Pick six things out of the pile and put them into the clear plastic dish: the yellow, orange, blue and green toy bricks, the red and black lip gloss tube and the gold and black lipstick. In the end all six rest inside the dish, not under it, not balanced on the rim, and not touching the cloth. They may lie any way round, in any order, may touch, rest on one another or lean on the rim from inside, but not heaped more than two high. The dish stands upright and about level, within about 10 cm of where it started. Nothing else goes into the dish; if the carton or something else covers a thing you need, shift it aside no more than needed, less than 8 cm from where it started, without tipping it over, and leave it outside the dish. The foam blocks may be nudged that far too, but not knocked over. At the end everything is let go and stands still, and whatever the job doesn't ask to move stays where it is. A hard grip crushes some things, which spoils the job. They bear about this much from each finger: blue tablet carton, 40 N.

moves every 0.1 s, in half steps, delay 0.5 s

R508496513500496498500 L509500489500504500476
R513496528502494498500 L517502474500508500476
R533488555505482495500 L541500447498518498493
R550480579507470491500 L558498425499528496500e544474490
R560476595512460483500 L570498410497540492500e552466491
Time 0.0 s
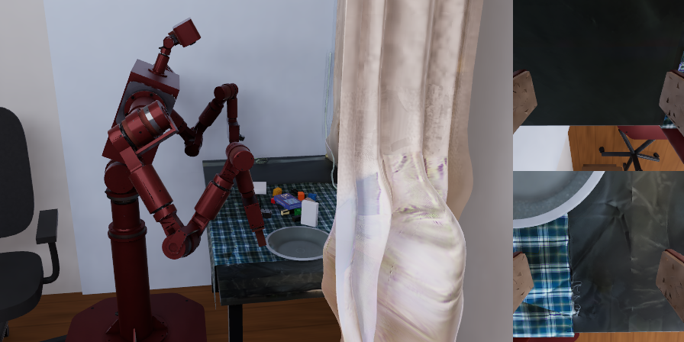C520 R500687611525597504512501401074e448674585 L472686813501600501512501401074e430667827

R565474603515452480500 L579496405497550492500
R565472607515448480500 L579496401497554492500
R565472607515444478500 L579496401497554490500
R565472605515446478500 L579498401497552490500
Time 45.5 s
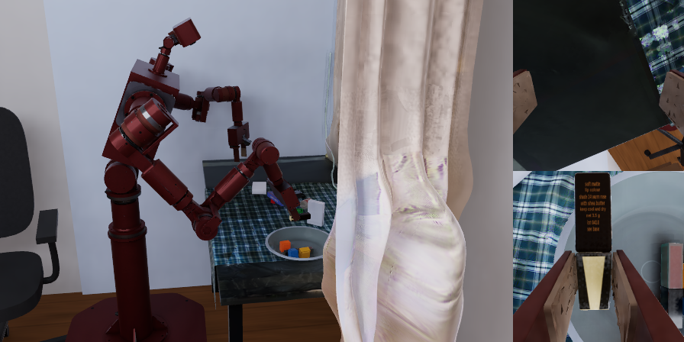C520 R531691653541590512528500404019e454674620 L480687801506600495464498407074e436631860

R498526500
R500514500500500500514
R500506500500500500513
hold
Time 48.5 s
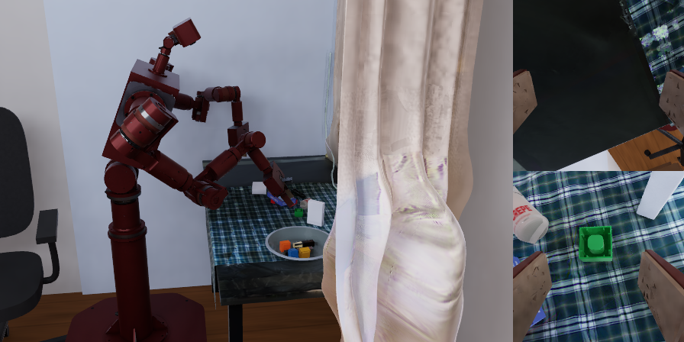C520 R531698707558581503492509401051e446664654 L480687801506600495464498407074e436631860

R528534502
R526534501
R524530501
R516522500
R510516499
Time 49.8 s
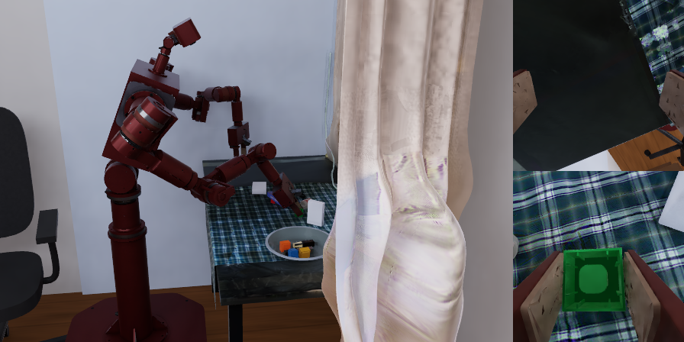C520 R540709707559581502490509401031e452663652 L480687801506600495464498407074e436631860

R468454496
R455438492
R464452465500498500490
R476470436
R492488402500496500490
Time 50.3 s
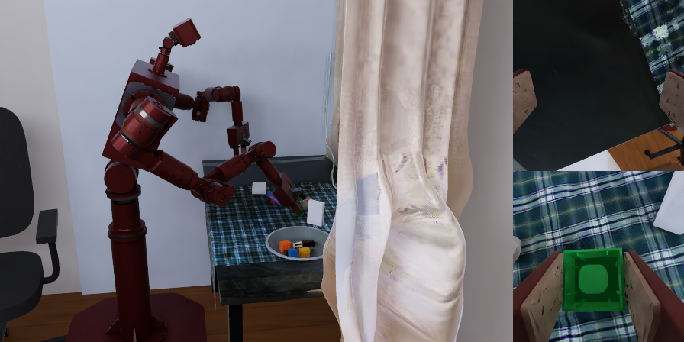C520 R539707707558581501490509401031e452663652 L480687801506600495464498407074e436631860

R505498380500492500490e502546404
R517502371500492500490e507538398
R527502368500490500490
R533504373500490500490
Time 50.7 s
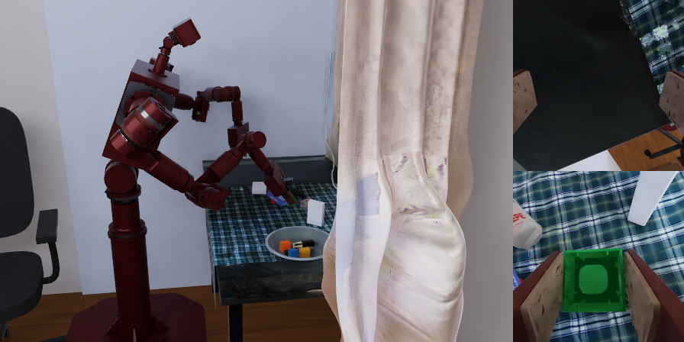C520 R531696702559581502491509401031e448667649 L480687801506600495464498407074e436631860

R540502376500492500490
R548500381500492502490
R556500382500492500490
R551512400502494500490e507496442
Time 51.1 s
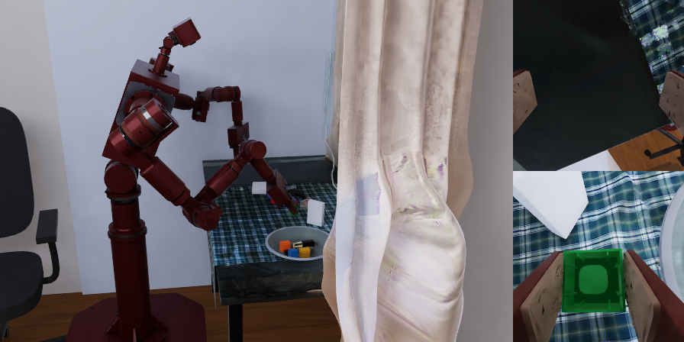C520 R534695674559581507499509400031e448675628 L480687801506600495464498407074e436631860

R545524417500496500490e503496460
R526536453
R511548479
R503538492
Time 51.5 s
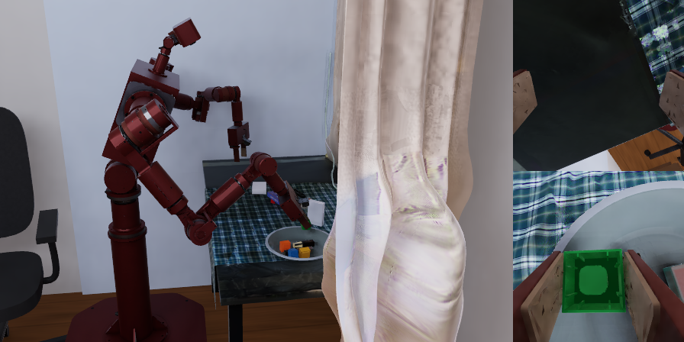C520 R542696651557581510506508401031e450677612 L480687801506600495464498407074e436631860

R500524500
R500512500500500500514
R498506500500500500514
R500502500500500500508
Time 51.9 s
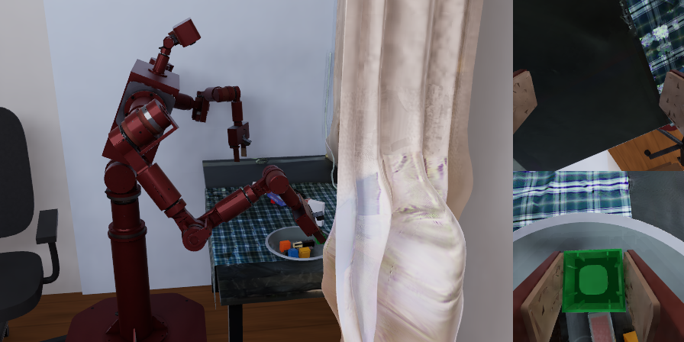C520 R551701636558581511508508401031e451676603 L480687801506600495464498407074e436631860

hold
hold
hold
R496488499
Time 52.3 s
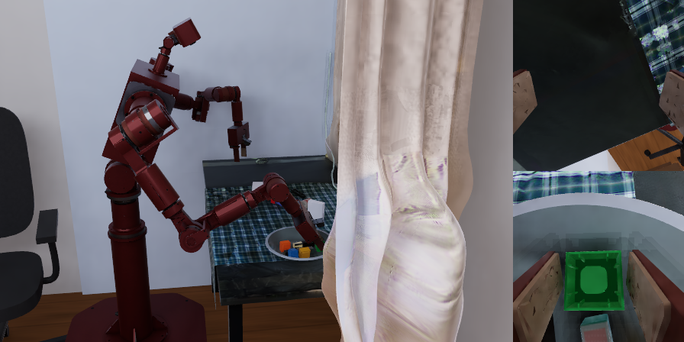C520 R551706636558581512508509401047e449677603 L480687801506600495464498407074e436631860

R494476499
R490452499500500500528
R486428498500500500528
R486430498500500500505
R488440496
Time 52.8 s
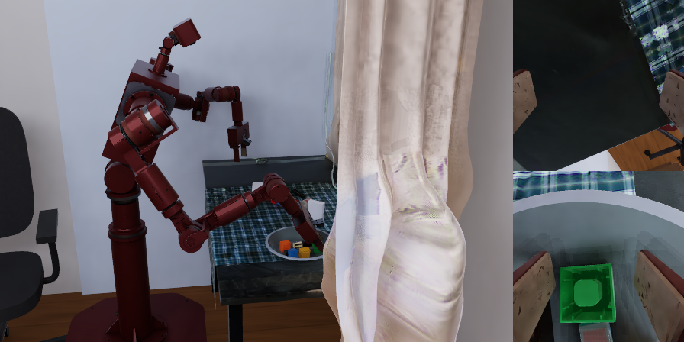C520 R551706636558581512508509401047e449677603 L480687801506600495464498407074e436631860

R492460497
R496476499e506498517
R498488500e502500516
hold
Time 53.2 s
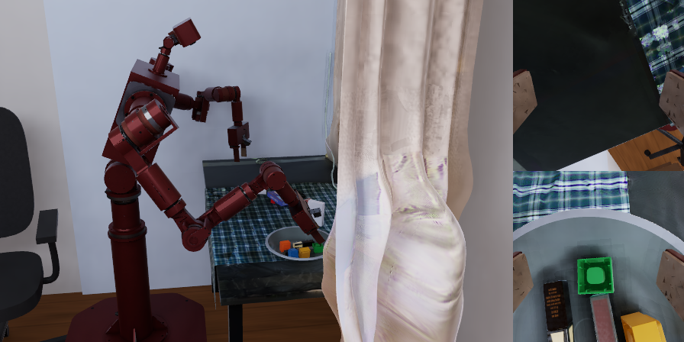C520 R547694635557581511508508401075e452676603 L480687801506600495464498407074e436631860

hold
hold
hold
hold
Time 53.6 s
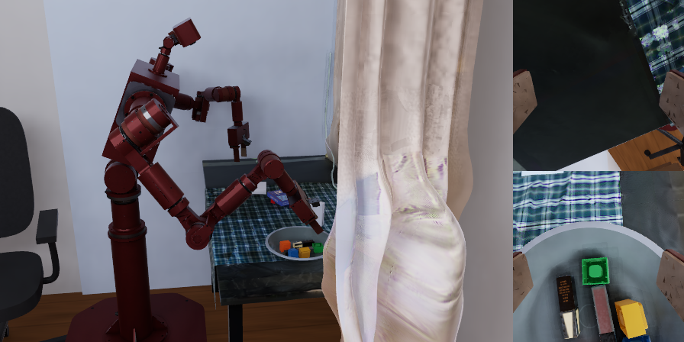C520 R546687635557581512508508401075e454675604 L480687801506600495464498407074e436631860

hold
hold
hold
hold
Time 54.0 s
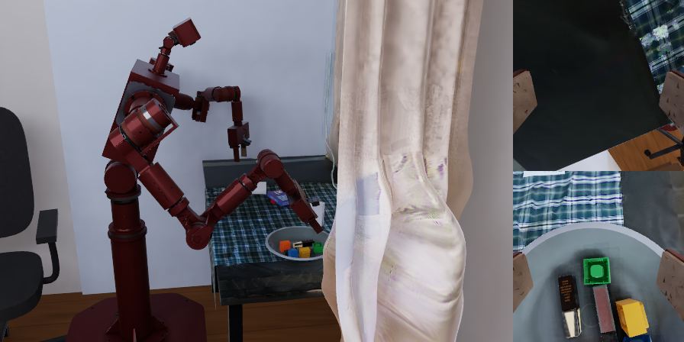C520 R546687635557581512508508401075e455675604 L480687801506600495464498407074e436631860

hold
hold
hold
hold
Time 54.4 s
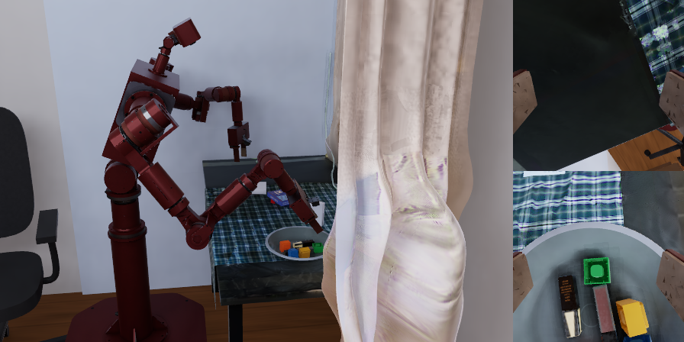C520 R546687635557581512508508401075e455675604 L480687801506600495464498407074e436631860

done
